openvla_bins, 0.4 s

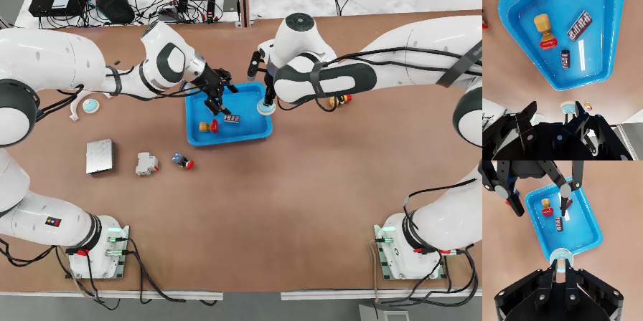R 92 -211 1010, -13 34 93, 24 -90 36, 20. L -29 -202 1007, 62 43 66, 25 -90 35, 88. Camera 1029, -6 -38 -92

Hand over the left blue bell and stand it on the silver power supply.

108 134 128 128 128 128 1 129 128 128 128 128 128 254
